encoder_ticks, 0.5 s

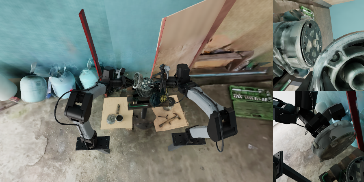R joints 16 78 51 -1 -58 3, 304 -77 259, 22 94 -25, 84 -31 -43, 98. L joints -19 103 57 8 57 -47, 356 41 156, 14 -93 -34, -13 -35 93, 10. Camera -149 41 993, 47 -3 -88, -5 -100 0
2227,2937,2631,2040,1389,2079,98,1835,3217,2698,2140,2693,1513,10

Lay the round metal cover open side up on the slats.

2299,2900,2702,1689,1716,1965,98,1871,3256,2985,1608,2614,1828,0
